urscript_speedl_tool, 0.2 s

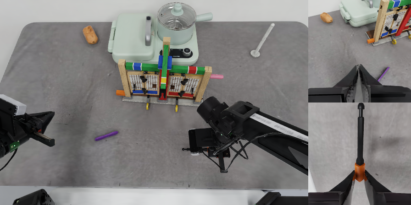R 190 652 193, 5 100 1, 2 -1 100, 15. L -282 500 241, 34 56 75, 91 0 -42, 0. Camera 702, 0 87 49, 100 0 0

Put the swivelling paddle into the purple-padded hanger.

speedl(in_tool([-0.054, 0.036, -0.088, -0.30, 0.45, 0.55]), a=5) # right
rq_move(255) # right
speedl(in_tool([-0.079, 0.042, 0.068, -0.40, -0.31, 0.46]), a=5) # left
rq_move(213) # left
